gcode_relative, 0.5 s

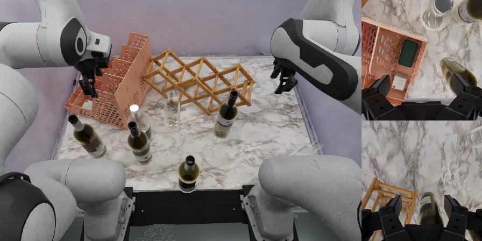R 333 -306 315, 1 4 -100, -100 0 -1, 60. L 334 310 315, 1 0 -100, -100 0 -1, 85. Camera -165 40 935, 50 -2 -87, -2 -100 1

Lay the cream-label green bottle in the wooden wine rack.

T1 G91 G1 X4.7 Y10.2 Z-7.5 A20.0 B3.0 C0.0 S60.0
